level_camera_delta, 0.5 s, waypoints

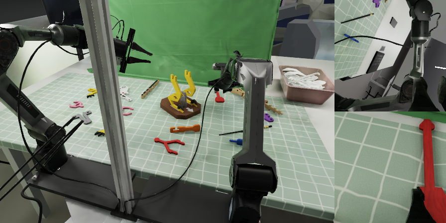R 257 473 942, -3 77 64, 100 3 2, 36. L -66 235 713, 95 32 6, 28 -89 36, 19. Camera 531, 0 54 84, 100 0 0

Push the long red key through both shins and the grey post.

R510506520504508497499 L500500500500500501501
